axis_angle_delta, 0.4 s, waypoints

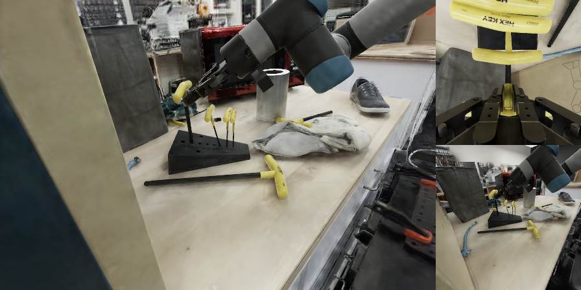R 677 363 159, 59 58 -57, -70 72 0, 13. Camera 295 643 293, 65 -59 -49, -70 -71 -7

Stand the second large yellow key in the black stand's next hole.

position: -0.6 -0.6 0.6; gripper: 2.8
